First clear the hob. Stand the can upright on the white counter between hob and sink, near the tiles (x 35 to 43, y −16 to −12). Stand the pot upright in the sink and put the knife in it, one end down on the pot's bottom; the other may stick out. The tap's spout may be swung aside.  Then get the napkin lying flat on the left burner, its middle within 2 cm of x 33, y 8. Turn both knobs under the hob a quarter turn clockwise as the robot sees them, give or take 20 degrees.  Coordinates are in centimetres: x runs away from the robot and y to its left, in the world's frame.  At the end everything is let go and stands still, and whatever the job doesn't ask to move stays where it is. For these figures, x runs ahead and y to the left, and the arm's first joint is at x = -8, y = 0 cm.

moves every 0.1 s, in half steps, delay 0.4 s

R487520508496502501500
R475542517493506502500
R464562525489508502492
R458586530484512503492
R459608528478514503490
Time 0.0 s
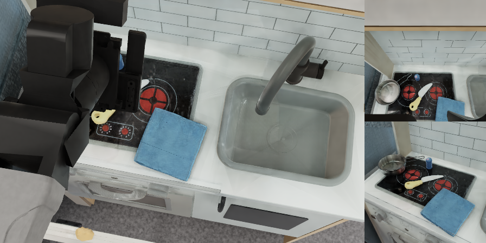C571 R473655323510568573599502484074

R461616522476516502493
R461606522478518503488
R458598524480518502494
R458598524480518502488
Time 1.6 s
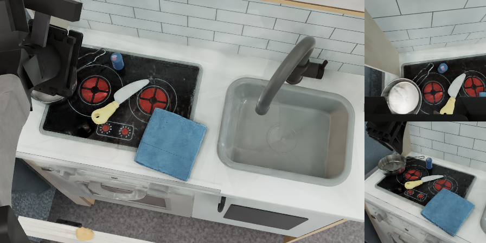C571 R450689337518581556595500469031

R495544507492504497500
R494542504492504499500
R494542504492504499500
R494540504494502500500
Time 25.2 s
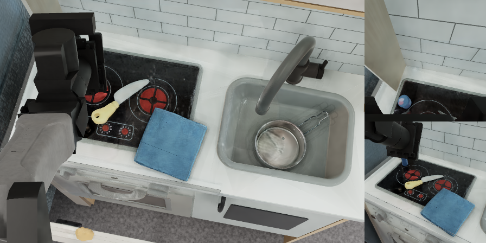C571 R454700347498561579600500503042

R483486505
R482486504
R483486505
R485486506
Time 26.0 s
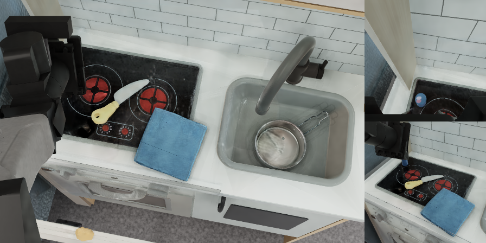C571 R447700347500561580600500500042

R501488509
R499488508
R499488508
R499488508
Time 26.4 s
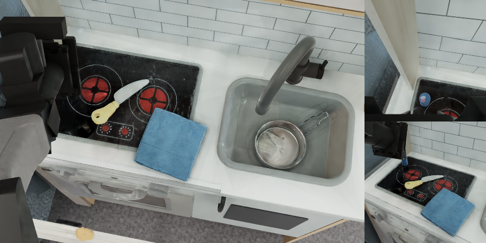C571 R446700346500561580600500500042

R499488508
R497488508
R497488508
R497488508
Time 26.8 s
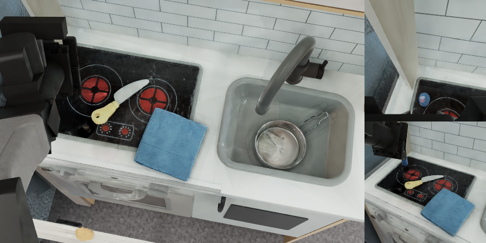C571 R446700346501560580600499499042

R498490506
R499496502
hold
hold
R499514508
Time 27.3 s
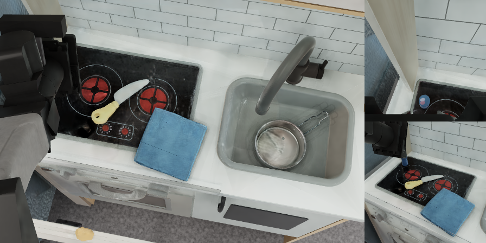C571 R446699347501560580600500499042

R498528518
R498526518
R499532521
R500526523
R500524530
R500516523
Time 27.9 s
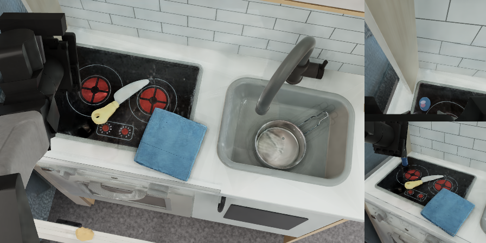C571 R446700349501560580600500499042

R501514522
R504512520
R503514522
R504518520
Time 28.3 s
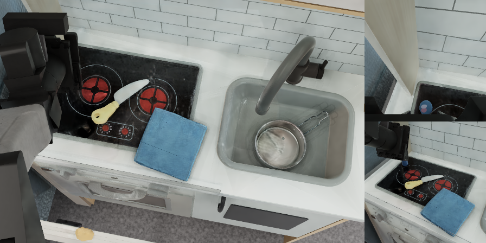C571 R445705351501561579600499499042

R504520520
R504518518
R504512514
R503508510
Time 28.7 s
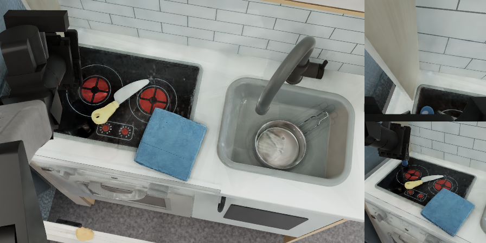C571 R445706353501560580600499499042

R504506508
R504508506
R504508506
R502508505
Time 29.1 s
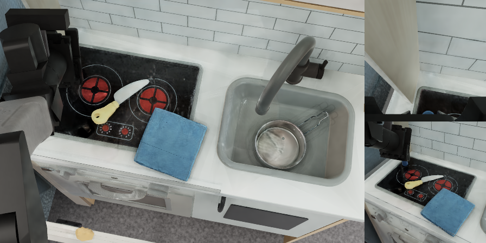C571 R444707355501560580600499499042

R503506503
R506502502
R504500501500498500471
R502498501500498500471
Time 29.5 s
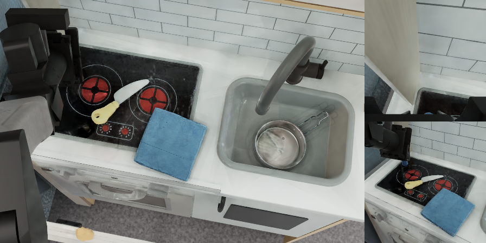C571 R444708355501560580600500499042

R498500499500498500485
R496500499
hold
R496500499500498500495
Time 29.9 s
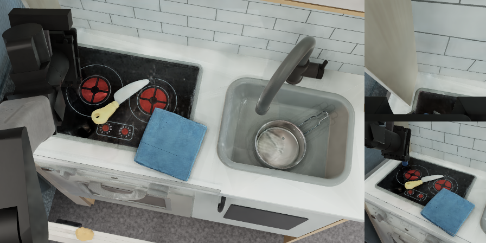C571 R446708356502559580600500498018

R498500499500498500505
hold
hold
hold
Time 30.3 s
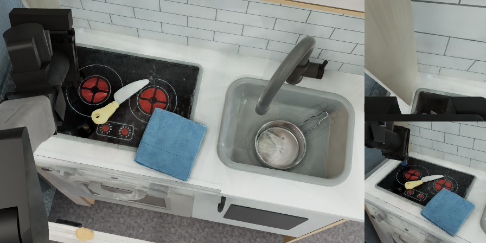C571 R445708356501559580600500499018

hold
R505478491
R512454483500504500500
R538446477500506500500
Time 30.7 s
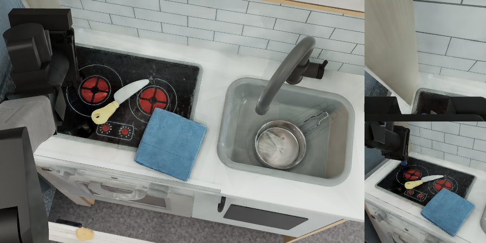C571 R445708356501559580600500500018

R564440474500510500500
R585448474500514500500
R591470470494514498500
R585490464490510499500
R579498462487508500500
R578492464489508501500
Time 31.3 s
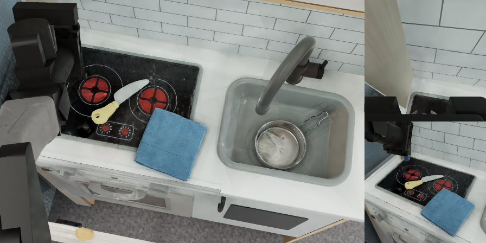C571 R451701356503557582600500496018

R578486466492508499500
R576482469494508500500
R576478476496508501500
R577478478497508501500
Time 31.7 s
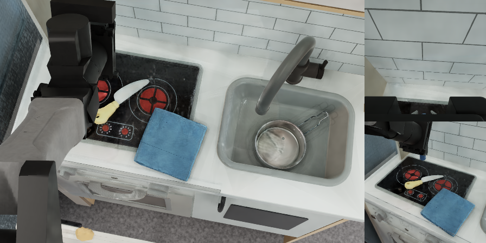C571 R466699355510557581599500488018

R578474483498508499500
R577476486500508500500
R576480488500508500500
R575492486497508501500
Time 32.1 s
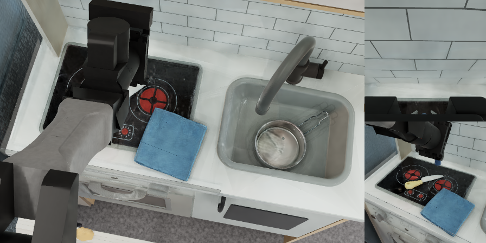C571 R482699352516560579598500480018

R575504486495508502500
R574522483492508504500
R572538483490508503500
R564546480490506505500
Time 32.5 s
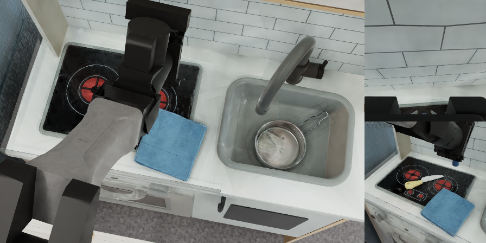C571 R496695352522557580596500474018

R554542485492506504500
R545528492
R528524499
R516522503500500500500
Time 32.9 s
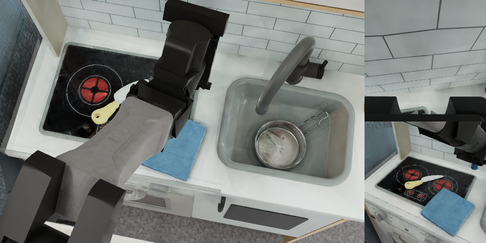C571 R510698350526558577595500468018

R507522505
R503522503
R504516501
R502518501
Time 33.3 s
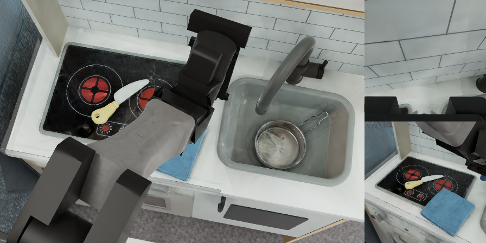C571 R515703348527560575594500466018

R501522498
R499528496
R498530493
R497526490
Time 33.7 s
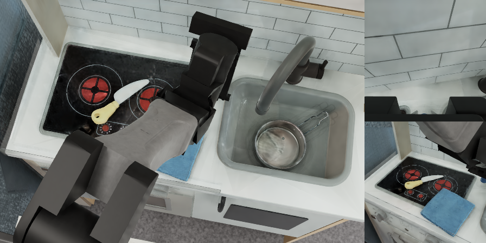C571 R516705349527559576594500466018

R496522488
R496520488
R494522485
R494522485
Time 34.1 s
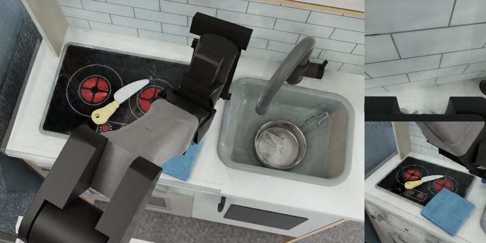C571 R517706350528558576594500466018

R494522485
R494522485
R494520485
R498514489
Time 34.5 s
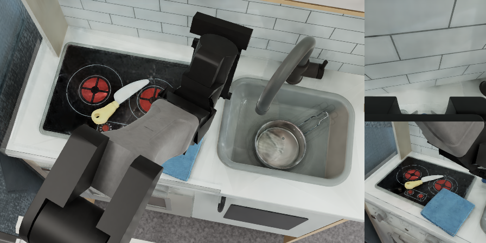C571 R517706350528558577594500466018

R498506495
hold
hold
hold
R500500500500502500521
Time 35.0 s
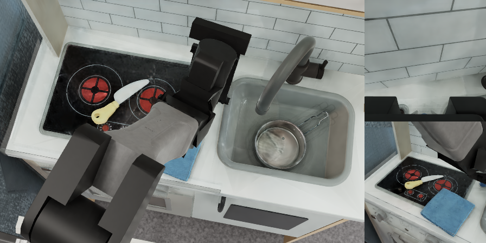C571 R516709349527560575594500466018

R500500500500502500521
R500500500500502500513
hold
hold
hold
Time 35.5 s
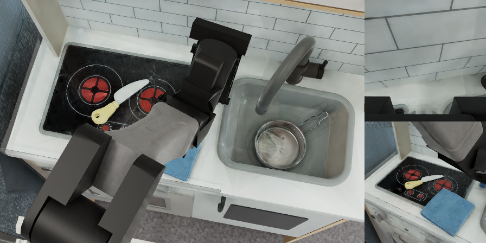C571 R516709349527560575594500466033

hold
R494480481
R487462464
R468446453494510504500
R456420457492516506500
R446416466489524507500
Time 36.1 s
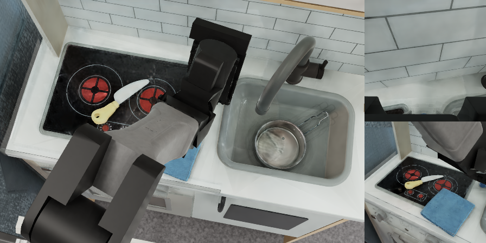C571 R516709348527560575594500466038

R427434466483526511500
R416462462478528516500
R417474459473530518500
R421470464475532517500
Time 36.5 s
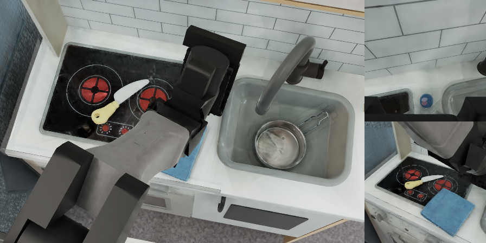C571 R510703342529564572592501461038

R424458474478534514500
R426450481483534511500
R424450480483536511500
R426456476483536511495
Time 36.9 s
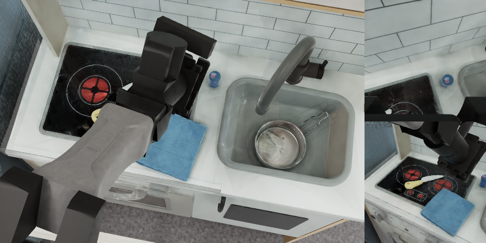C571 R497703338529574561589503454038

R426462474482534511495
R451470477487528508500
R457480477487526508500
R464490477485524507500
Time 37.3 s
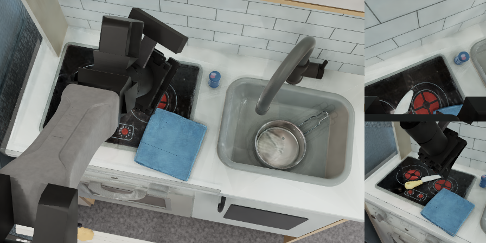C571 R482701336531583547582502442034

R462492481485522506500
R462490487488518504500
R470494490490514505500
R481496493492512504500
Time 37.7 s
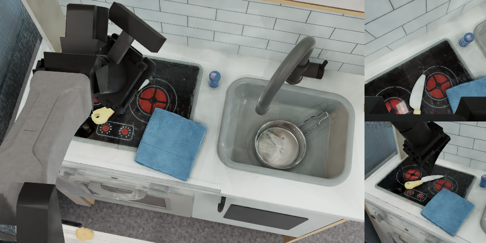C571 R474699333531586539576502435033

R488498498493512502500
R487498502495510502500
R485496506497508501500
R485496506497508501500
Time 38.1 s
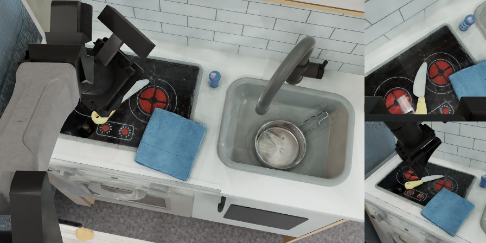C571 R468700331531590532571500430033

R487492506497506501500
R491488507
R495484509
R495482509
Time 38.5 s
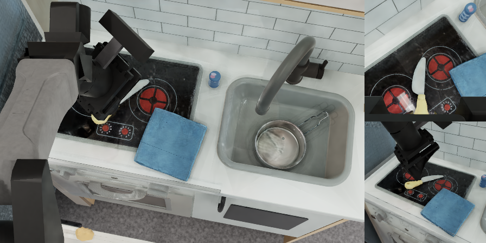C571 R467703330531591527568499427033

R495482509
R495482507
R497484508
R499492502
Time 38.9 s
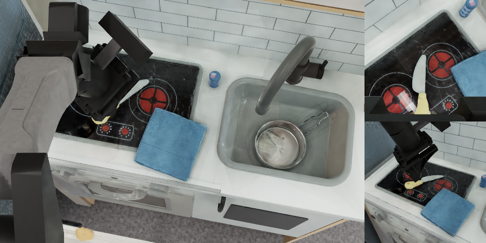C571 R466704330531592526567498426033

hold
hold
hold
hold
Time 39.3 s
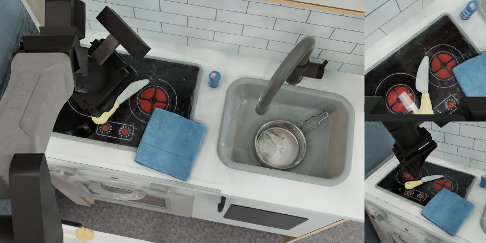C571 R465702331531591526567499425033

hold
hold
R505512504
R509524505
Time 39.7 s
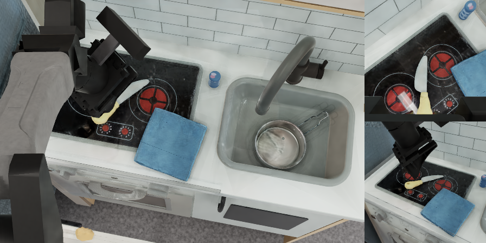C571 R465702331531592525566498425033

R509524505
R510530508
R510532508
R511536506
R510532501
R511532498
R513530498
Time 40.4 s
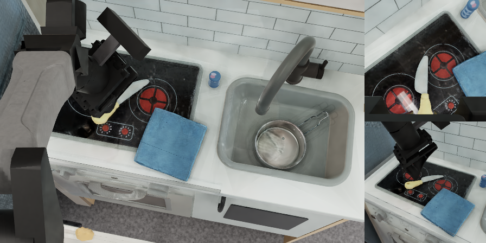C571 R465704331531592525566498425033

R513534498
R515536499
R513534498
R512526496
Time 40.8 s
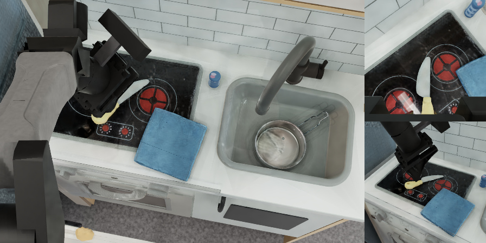C571 R465707333531591526566499425033

R510520495
R510518495
R510516495
R511516493
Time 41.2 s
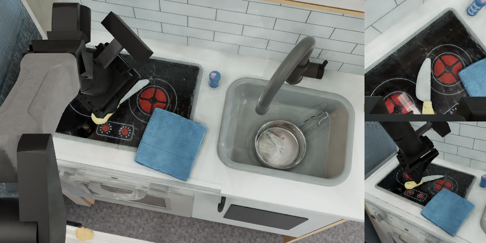C571 R466709333531591526566498425033

R509514493
R503510497
R499504502
R497502503502498501476
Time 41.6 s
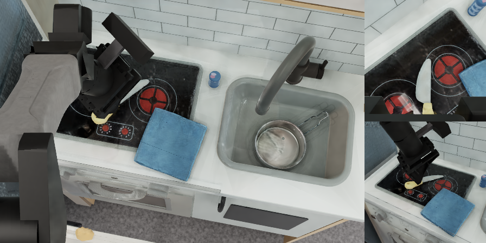C571 R466710333531591526566499425033

R496500501502500501476
R496500499499500502490
R497500497499500502495
R497500497499500502495
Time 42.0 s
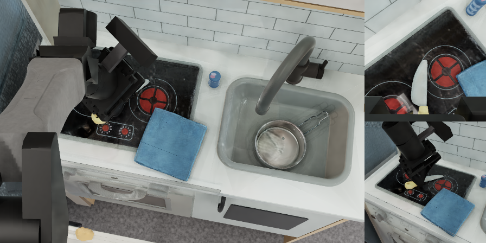C571 R468711332532591526566498425026

R497500497499500502495
R497500497500500500504
hold
hold
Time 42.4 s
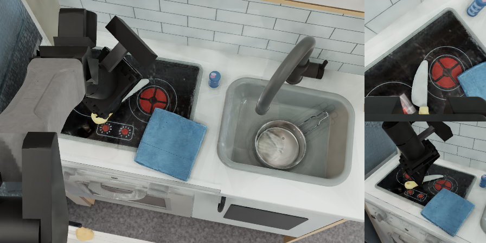C571 R468712333532591526567498425015

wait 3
R505476493
R510454489
R531448473502496501500
R553442457504494499500
R570440450509494499500
R573444453511492498500
R569450460513488498500
R566452468516484497500
R567452472518484498500
R570452476520484496500
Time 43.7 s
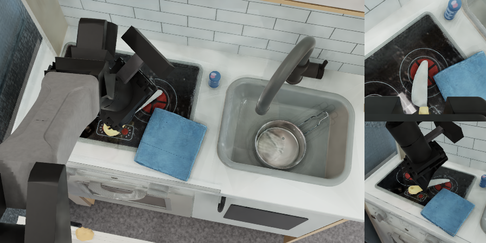C571 R477707323531592525566498425015

R572452476520484496500
R571454474521482495500
R572456476519482494500
R573458479519480494500
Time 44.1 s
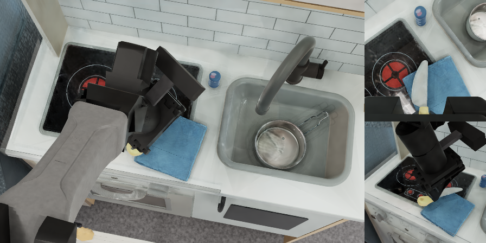C571 R488704314529591528568501427015

R578460483517480493500
R579462485517480493500
R580464490517480493500
R584464497518480491500
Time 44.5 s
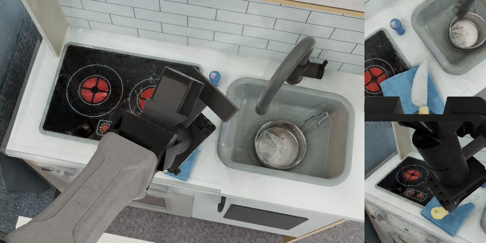C571 R500701307527590534570505429015

R592466511520480490500
R602468523518482489500
R606476537518482489500
R605480545518482489500
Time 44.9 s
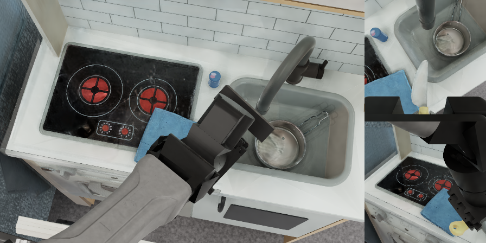C571 R511700300524589538573509432015

R600486554518482489500
R599488557517484489500
R597492563517486487500
R597494563517486487500
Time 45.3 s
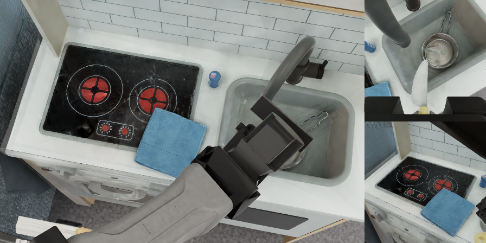C571 R523701300522587543575513436015

R593502566517488487500
R589506567517488489500
R566496553514492490500
R547500552514492490500
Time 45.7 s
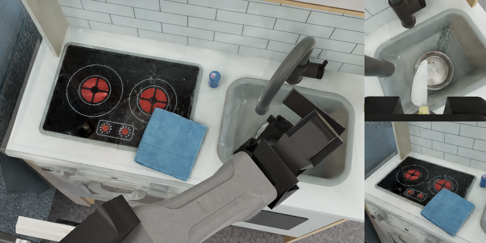C571 R536705307519585549579516442015

R535502550512494489500
R533508556512494489500
R532502547510494489500
R525498543510494489500
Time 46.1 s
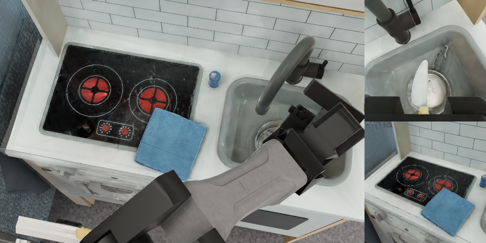C571 R544710313517583553582518445015

R524494540510496489500
R525496538510496489500
R520502534509496493500
R517504531508496494500
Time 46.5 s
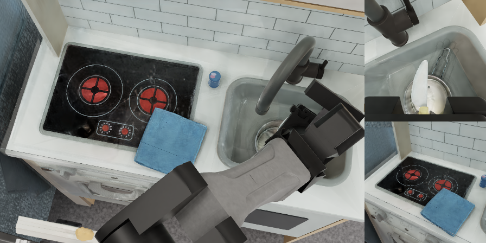C571 R545715316517582555582519446015

R515504531506496494500
R514504528506498494500
R514502528506498494500
R512498525506498494500
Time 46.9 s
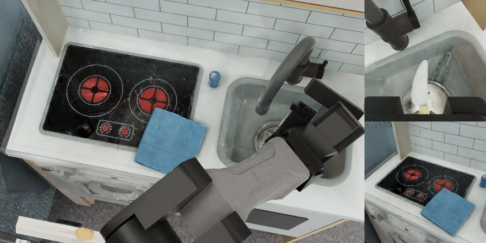C571 R547717318518580557583519448015

R509498522506498496500
R508496520504498495500
R506496519
R505498517
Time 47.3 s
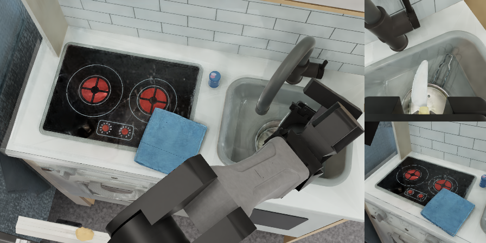C571 R547718319518580558584519448015

R505498517
R506498515
R507494511
R510490508
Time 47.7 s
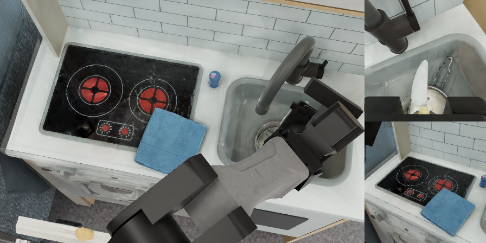C571 R548718320519579559584518449015

R511488506
R511488506
R507492505
R504496501
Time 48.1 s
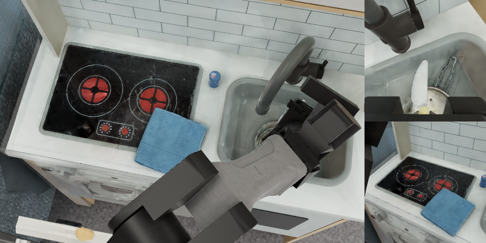C571 R547719321518579559584518450015

hold
hold
hold
R503508497492500506500
